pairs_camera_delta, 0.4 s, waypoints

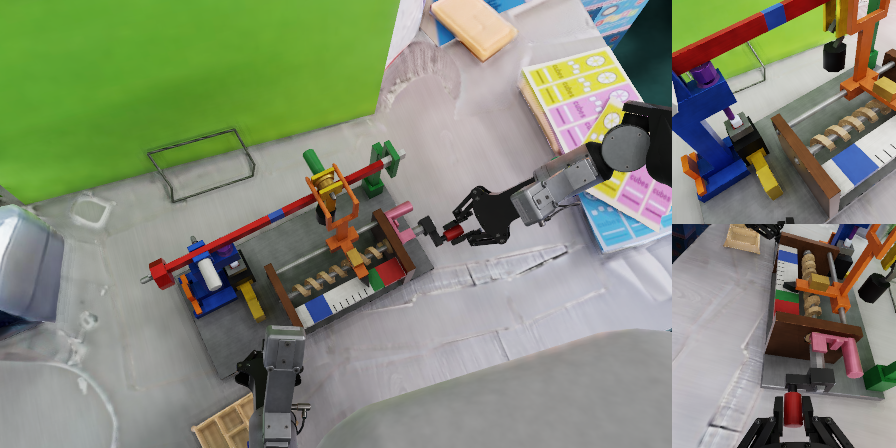R 178 12 908, -78 44 44, -46 -88 6, 17. L -98 173 870, -13 -49 86, 98 7 19, 0. Camera 928, 0 -34 -94

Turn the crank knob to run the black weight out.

R: position x=-11 y=-31 z=-21 rotation rx=+0.4 ry=-0.5 rz=+0.5 grip=-3 | L: position x=+0 y=+0 z=+0
